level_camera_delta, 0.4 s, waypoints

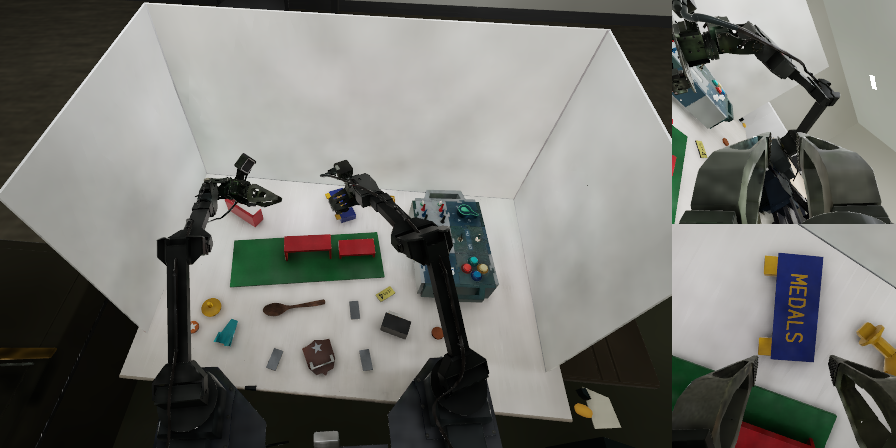R 45 981 758, -13 93 35, 91 -3 42, 65. L -161 808 651, 93 -17 -32, -30 -86 -41, 20. Camera 1059, 0 82 57, 100 -1 0

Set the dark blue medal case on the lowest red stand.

R498513520504506504501 L500500500500500500501
